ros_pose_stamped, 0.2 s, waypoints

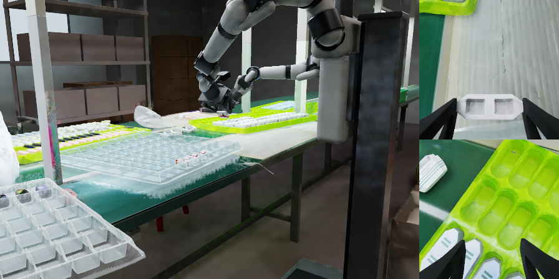R 610 -161 70, 56 34 -76, 42 -90 -9, 50. L 349 179 133, 0 -70 -72, -100 0 0, 60. Camera -451 1287 304, 60 -77 -20, -79 -61 -1
right_pose: {position: {x: 0.6102, y: -0.1612, z: 0.0699}, orientation: {x: -0.918, y: -0.187, z: -0.330, w: 0.116}}
right_gripper: {position: 0.0503}
left_pose: {position: {x: 0.3493, y: 0.1792, z: 0.1327}, orientation: {x: 0.656, y: -0.655, z: 0.267, w: 0.265}}
left_gripper: {position: 0.0603}

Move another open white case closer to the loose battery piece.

right_pose: {position: {x: 0.6206, y: -0.1168, z: 0.0658}, orientation: {x: -0.922, y: -0.084, z: -0.358, w: 0.125}}
right_gripper: {position: 0.0509}
left_pose: {position: {x: 0.3500, y: 0.1786, z: 0.1347}, orientation: {x: 0.652, y: -0.656, z: 0.269, w: 0.267}}
left_gripper: {position: 0.0193}
